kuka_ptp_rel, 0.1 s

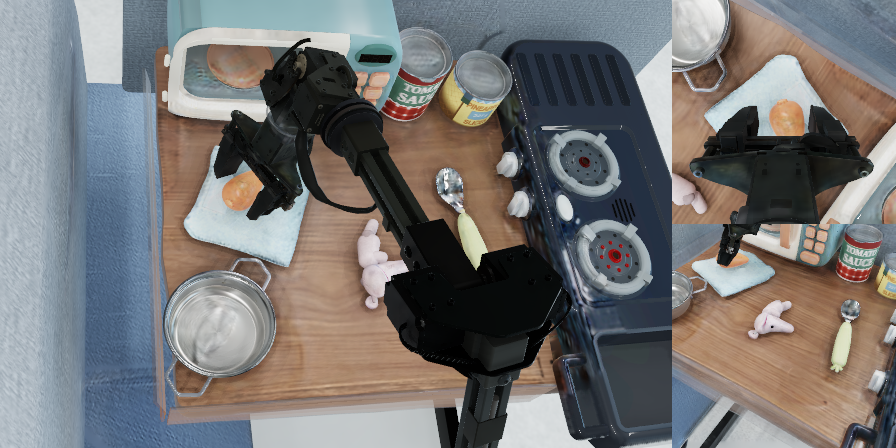R joints 16 28 -10 19 78 64, 355 154 45, -20 25 -95, 81 59 -2, 45. Camera -19 246 740, 43 -23 -87, -5 -97 23

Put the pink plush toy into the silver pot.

PTP_REL {A1 -0.76, A2 -1.93, A3 1.14, A4 -2.34, A5 0.59, A6 -5.71}
GRIP(45.0)
